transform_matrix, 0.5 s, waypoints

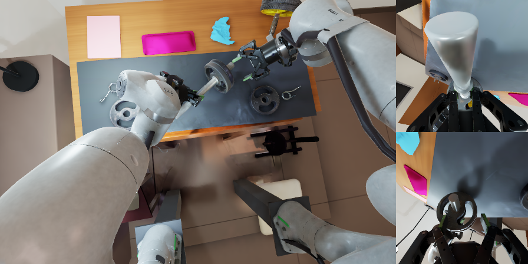R 680 -126 108, -6 65 -75, -76 -52 -39, 82. L 601 57 73, 7 -66 -75, 77 51 -37, 28. Camera 396 136 737, 7 -8 -99, -14 -99 7
right matrix: 0.652 -0.755 -0.062 0.680 -0.545 -0.524 0.654 -0.126 -0.527 -0.393 -0.754 0.108; gripper: 0.082
left matrix: -0.631 0.772 0.071 0.601 0.554 0.513 -0.656 0.057 -0.543 -0.375 -0.751 0.073; gripper: 0.028

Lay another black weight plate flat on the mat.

right matrix: 0.657 -0.744 -0.125 0.711 -0.417 -0.496 0.762 -0.100 -0.628 -0.448 -0.636 0.086; gripper: 0.083
left matrix: -0.637 0.768 0.071 0.601 0.547 0.515 -0.659 0.057 -0.543 -0.381 -0.748 0.073; gripper: 0.000
